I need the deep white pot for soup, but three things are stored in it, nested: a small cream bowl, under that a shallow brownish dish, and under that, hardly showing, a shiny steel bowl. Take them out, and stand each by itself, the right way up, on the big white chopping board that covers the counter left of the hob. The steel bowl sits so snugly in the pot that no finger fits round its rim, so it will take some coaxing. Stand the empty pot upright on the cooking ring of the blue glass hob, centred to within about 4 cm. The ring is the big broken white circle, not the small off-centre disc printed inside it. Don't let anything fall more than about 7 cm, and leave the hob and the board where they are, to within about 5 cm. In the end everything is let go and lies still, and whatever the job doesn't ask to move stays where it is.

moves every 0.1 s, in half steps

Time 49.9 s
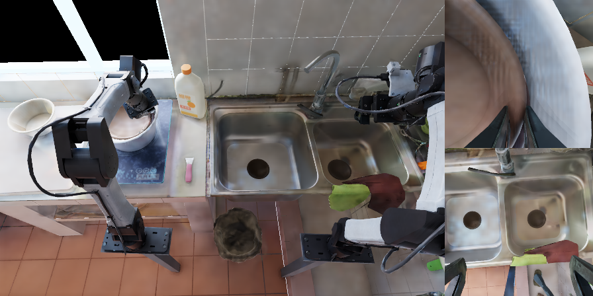C558 R602632357501588547600500497098 L435677398503593537587479545017

L512504497
L512504497
L510486495
L510470495498496496490
L509444493494500504490
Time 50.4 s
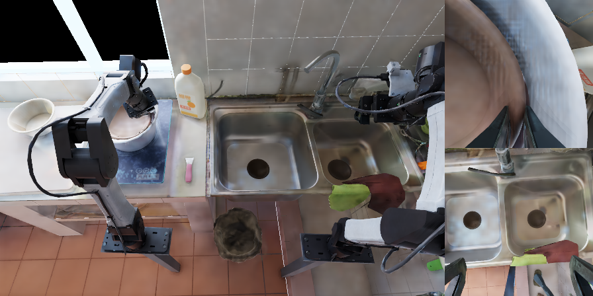C558 R602632357501588547600500497098 L435677398503593537587479545016

L511422489493504513490
L512406481486510525487
L508406471481514538491
L495414468478514546492
L475418468478512554492
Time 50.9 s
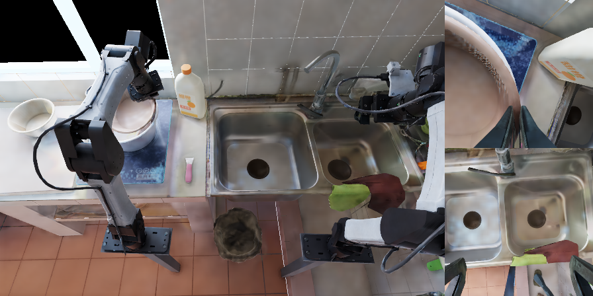C558 R602632357501588547600500497098 L443658399499593536593487535008

L463436465480508552492
L457450465482504550492
L455472468483500540492
L456482476487496533492
L456488484492496527492
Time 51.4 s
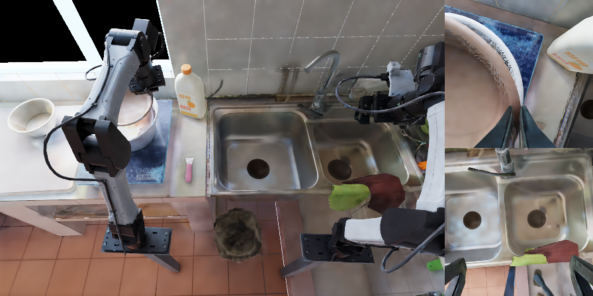C558 R602632357501588547600500497098 L443652397489594531595501530008

L461486487494496525492
L463484491498496522492
L463484493498496522492
L465484495500496520492
L472488498499496516492
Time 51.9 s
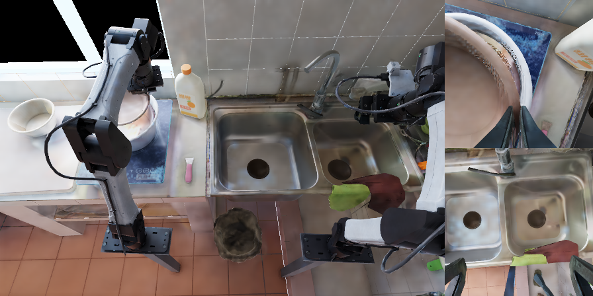C558 R602632357501588547600500497098 L441650395483594529595508530008

L478494498499496512492
L484498499501498508492
L490500501
L494500500
hold
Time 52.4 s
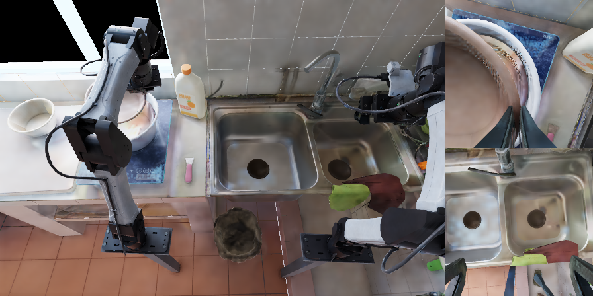C558 R602632357501588547600500497098 L439649395479593529594512531008

hold
L502504498
L502502498
hold
hold
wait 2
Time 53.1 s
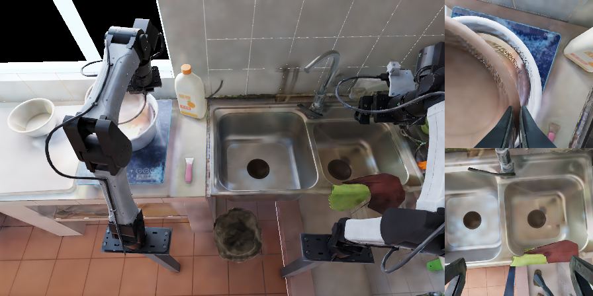C558 R602632357501588547600500497098 L439650395478594528594513531008

L502496502
L502496502
L502496502
L502496502
L502494502
L502494502
L488498495495500486492
L473502486488502475492
L431502466484504475492
L397502448484506479492
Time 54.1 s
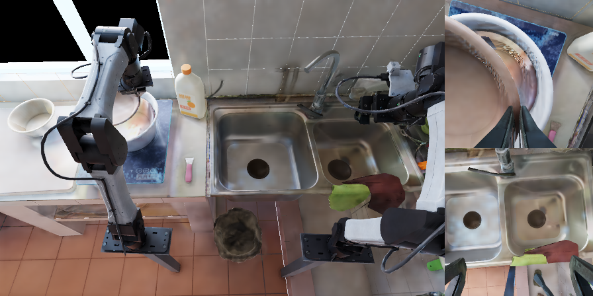C558 R602632357501588547600500497098 L430651394485596525594507532008

L371500426485510487492
L360496411487512491492
L356492412492516495492
L354494414492518497492
L367514421490520495492
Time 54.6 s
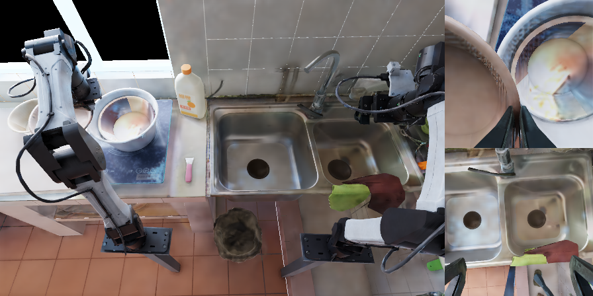C558 R602632357501588547600500497098 L396651378485597518594508534008

L378532428489522493492
L401574440491522491492
L414604457495520490492
L428620476499518492492
L431612492507516493492
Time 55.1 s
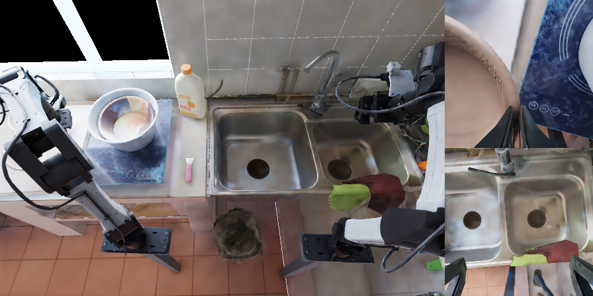C558 R602632357501588547600500497098 L375668362490599507596507528008

L436594507512514497493
L443588511510512497493
L461578517508510495492
L475572518507508493492
L487564517507506493493
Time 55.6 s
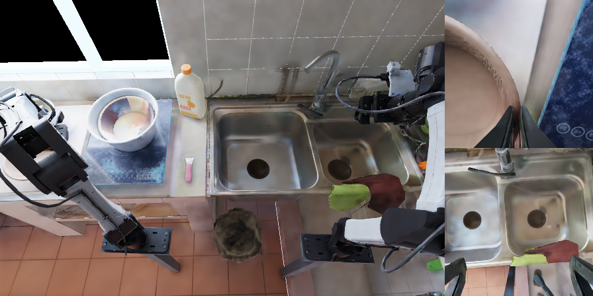C558 R602632357501588547600500497098 L367681360489599509597508524008

L491562517507504493492
L495560516505502492493
L495562516505500492493
L497548514505500492492
L499536512505500492492
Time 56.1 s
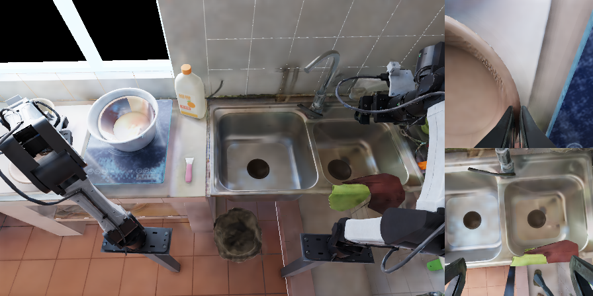C558 R602632357501588547600500497098 L366688361489599510597509523008

L499526512505500492493
L501522512503500490492
L503524510503500490492
L505524508503500490493
L503518508503500492492
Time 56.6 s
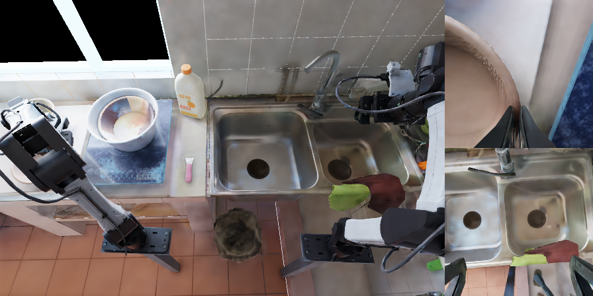C558 R602632357501588547600500497098 L366690362490599511597507523008

L502510506503500494493
L502504504
hold
hold
hold
